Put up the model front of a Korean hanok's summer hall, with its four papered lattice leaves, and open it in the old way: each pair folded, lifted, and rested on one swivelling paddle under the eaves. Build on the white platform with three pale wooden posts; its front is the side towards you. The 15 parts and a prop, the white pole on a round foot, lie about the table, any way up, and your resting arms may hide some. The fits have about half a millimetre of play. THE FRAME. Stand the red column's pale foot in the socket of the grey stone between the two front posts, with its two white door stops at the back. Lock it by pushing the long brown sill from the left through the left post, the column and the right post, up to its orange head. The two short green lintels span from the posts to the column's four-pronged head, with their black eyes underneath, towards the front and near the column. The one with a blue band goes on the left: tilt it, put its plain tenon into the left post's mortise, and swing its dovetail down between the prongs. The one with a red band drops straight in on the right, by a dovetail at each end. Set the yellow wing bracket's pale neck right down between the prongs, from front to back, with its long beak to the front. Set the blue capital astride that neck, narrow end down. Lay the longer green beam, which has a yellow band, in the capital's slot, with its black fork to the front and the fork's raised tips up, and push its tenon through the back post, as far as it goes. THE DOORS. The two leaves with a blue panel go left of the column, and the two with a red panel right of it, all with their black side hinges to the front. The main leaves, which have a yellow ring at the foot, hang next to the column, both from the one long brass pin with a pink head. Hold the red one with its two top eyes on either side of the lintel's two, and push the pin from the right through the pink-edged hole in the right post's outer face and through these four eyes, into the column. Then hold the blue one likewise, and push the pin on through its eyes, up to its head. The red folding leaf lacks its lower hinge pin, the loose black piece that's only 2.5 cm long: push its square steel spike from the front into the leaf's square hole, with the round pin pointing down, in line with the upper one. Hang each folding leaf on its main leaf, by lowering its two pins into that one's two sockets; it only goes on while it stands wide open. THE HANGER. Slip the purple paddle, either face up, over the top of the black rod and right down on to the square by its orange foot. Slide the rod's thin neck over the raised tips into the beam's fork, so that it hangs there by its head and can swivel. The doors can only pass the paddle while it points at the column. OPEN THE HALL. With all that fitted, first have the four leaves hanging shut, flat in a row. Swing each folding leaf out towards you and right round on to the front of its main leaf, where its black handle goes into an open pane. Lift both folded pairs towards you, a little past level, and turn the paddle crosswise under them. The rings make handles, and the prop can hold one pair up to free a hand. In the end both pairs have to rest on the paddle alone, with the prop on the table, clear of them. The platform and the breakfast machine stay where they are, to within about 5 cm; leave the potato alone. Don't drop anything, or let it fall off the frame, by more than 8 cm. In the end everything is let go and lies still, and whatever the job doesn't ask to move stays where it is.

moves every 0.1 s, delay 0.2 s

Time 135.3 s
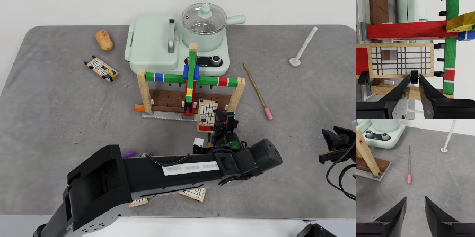C560 R589627314485558580598498520026 L525643337483524596502403525010

R494499499500498503500 L500494509
R494500499500498503500 L500494504
R494500498500498503500 L501495501
R493499498500498503500 L500495502
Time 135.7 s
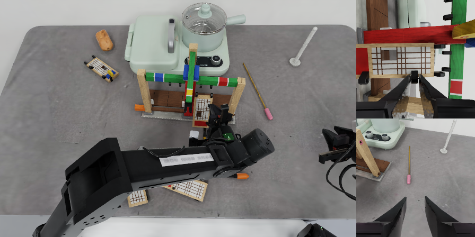C560 R589627314485558580598498520026 L524644341483525595502403525010

R493499498500498503500 L500496502
R493499498500498503500 L499496503
R493499499500498503500 L500496502
R493499499500498503500 L500497501
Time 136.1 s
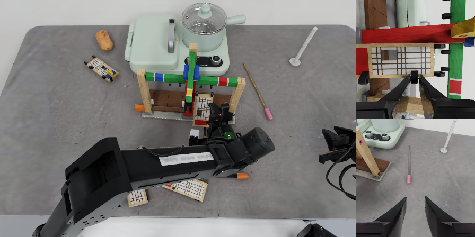C560 R589627314485558580598498520026 L524643341483525595502403525010

R495499499 L500497500
R496499499 L499498500
R496499499 L499498500
R496499499 L500498500
R496498499 L499498499
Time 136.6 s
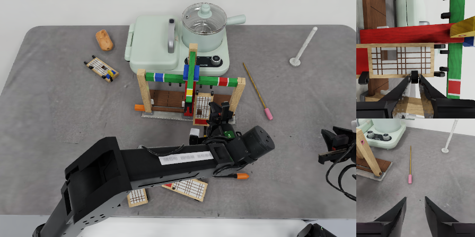C560 R588627314484558580598499520026 L525643342483524596502403525010

R496499499 L499498499
R497499500 L499498499
R497499500
R497499500 L499498500
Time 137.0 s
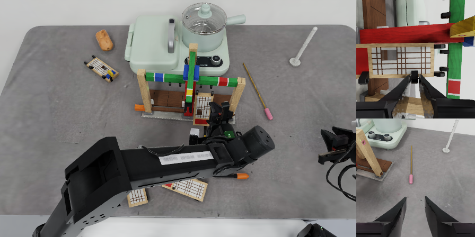C560 R588627314483558580598500521026 L525643342483524596502403525010

R498499500
R498499500
R498499500
R498499500
R498499500
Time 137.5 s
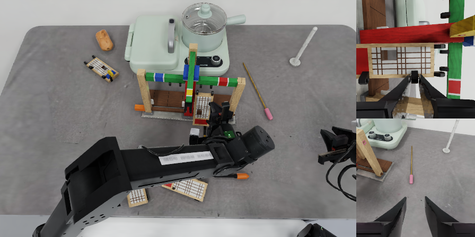C560 R588627314483558580598500521026 L525643342483524596503403525010

R498499500
R498499500
hold
hold
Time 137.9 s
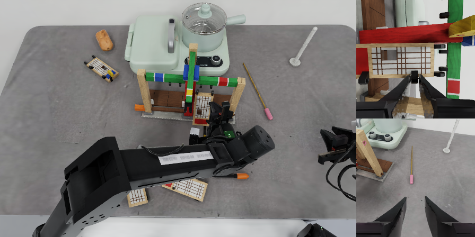C560 R587627314483557580598500521026 L525642342483524596503403525010

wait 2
L501500502
L502500504499499500490
L502500507
L502502508
L503504509
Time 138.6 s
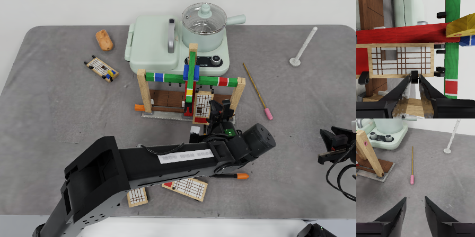C560 R587626314482557580598500522026 L525641343483525595503403525010

L504503510
L503503508
L502503506
L501503502
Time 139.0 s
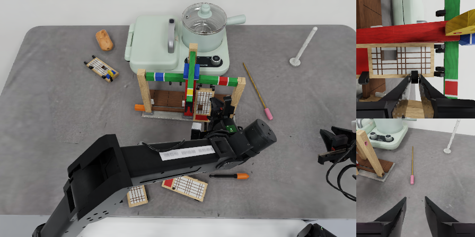C560 R587626314482557580598500522026 L525641346483525595503404526010

L501503501
L501503501
L501503501
L501503501
hold
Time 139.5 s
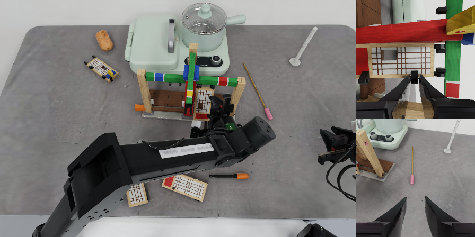C560 R587626314482557580598500522026 L525642346483525595503404526010

hold
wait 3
R498508507496500499500
R496517515491500498500
R495527526485502495505
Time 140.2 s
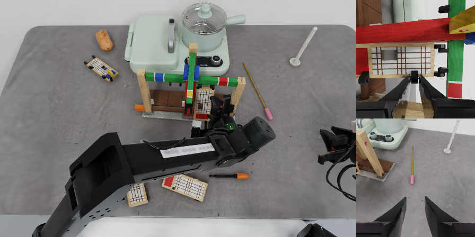C560 R586627314481558579597501522026 L526642346483525595503404526010

R495533533482503494505
R494537538480503493505
R494540541479504492500
R493541542478503492505
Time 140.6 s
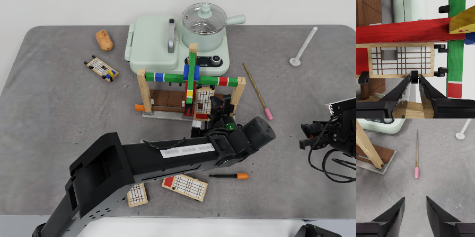C560 R582639326482576562597502524031 L526642346483525595503404526010

R494542541478503492500
R494540535479503493500
R494537530480502494500
R497526520486502495500
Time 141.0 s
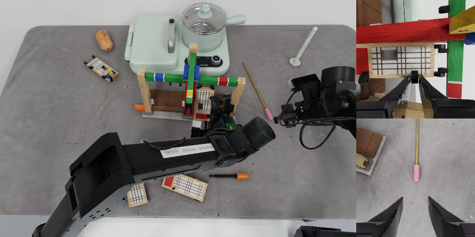C560 R578653340489590542597501523035 L526642346482525595503404526010

R499518511490502496500
R501510504494501497500
R502507502496501498500
R503505500498501498500
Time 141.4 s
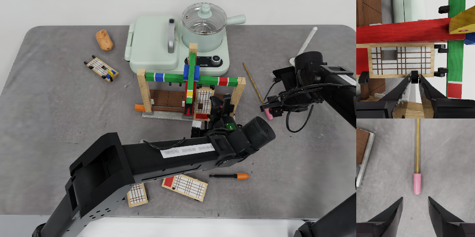C560 R576661348493596526598501522036 L526642346482525595503404526010

R502505500
R502505500498500498500
R502506501
R502505500
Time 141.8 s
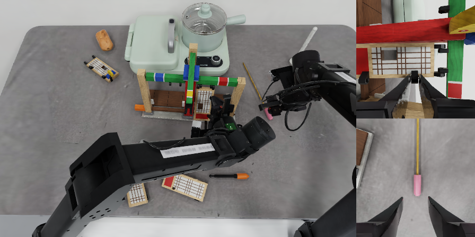C560 R576662348494597525598501522036 L526642346482525595503404526010

R502504499
R503503499
R503503499
R503503499
R503503499
R503503499
R502503499
R502502499
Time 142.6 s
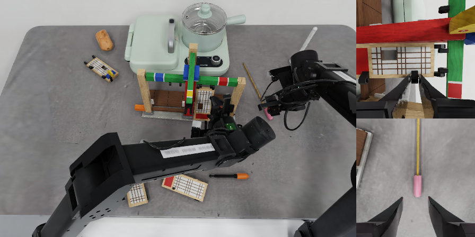C560 R576663349495597524598500522036 L526642346482525595503404526010

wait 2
R501510503
R501519505
R500524507
R500524507
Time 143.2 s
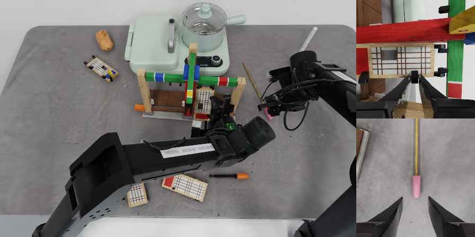C560 R576666350495597523598500522036 L526642346482525595503404526010

R500519506
R499515504
R499508503501500500470
R499505501500500500470
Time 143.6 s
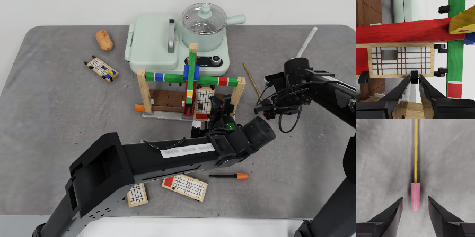C560 R576673352495597523598500522036 L526642346482525595503404526010

R500502500500501500482
R500502499500501500493
R500502499500500500493
R500502499500500500493
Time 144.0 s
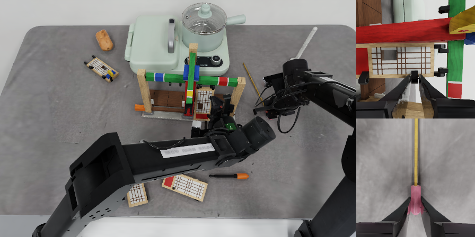C560 R576674352495597524598500522014 L526642346482525595503404526010

R500490499
R500478499
R512469500503492500490
R524468502507483501490
R541470500512471499490
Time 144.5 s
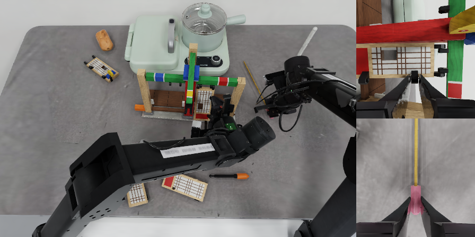C560 R577667352495597524597499524014 L526642346482525595503404526010

R548470500518461498490
R550469497522457493490
R546470495525456489490
R539467492527457485490
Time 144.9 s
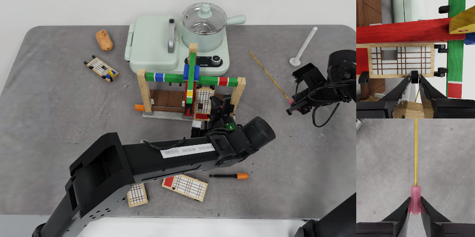C560 R594658351487592536585492552014 L526642346482525595503404526010

R536465491529459482490
R525459489528463478490
R516455488527465476490
R500457490522472480490
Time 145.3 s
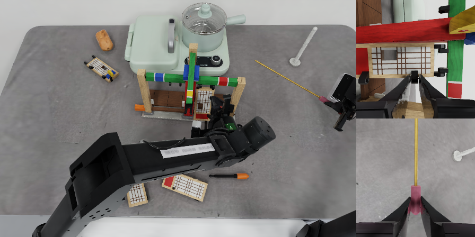C560 R611646347483581556548457577014 L526642346482525595503404526010

R489463492517478484490
R482482496510487491490
R482499499505494497490
R487506500
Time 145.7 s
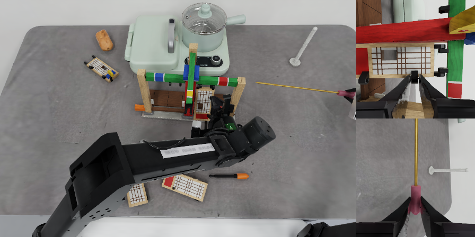C560 R613632343483570570510431572013 L526642346482525595503404526010

R494502501
R497499501
R496500500
R495501499
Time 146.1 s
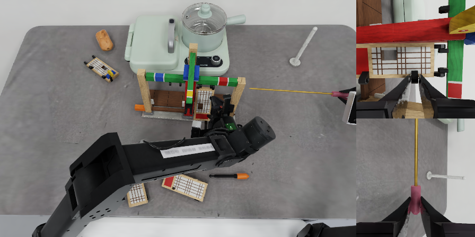C560 R609633343482568571506429570013 L526642346482525595503404526010

R496501499
R497500500
R497499500
R497499500
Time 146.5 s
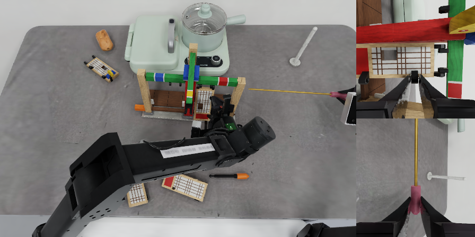C560 R609633343482568571506429570013 L526642346482525595503404526010

R497500500
R497500500
R498499500
R498499499
R498499499
R498499499
R498499499
R498499499
R498500500
R498500500
R498500500
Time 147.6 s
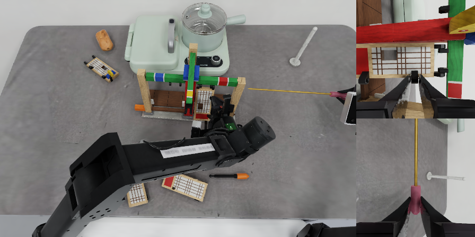C560 R609633343482568571506429570013 L526642346482525595503404526010

R497498499
R495496498
R496497498
R497499499
R494500500
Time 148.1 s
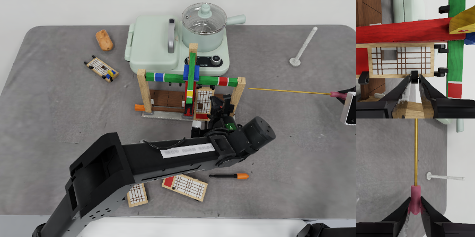C560 R608632343482568571507429570014 L526642346482525595503404526010

R492500501
R494500501
R498500501
hold
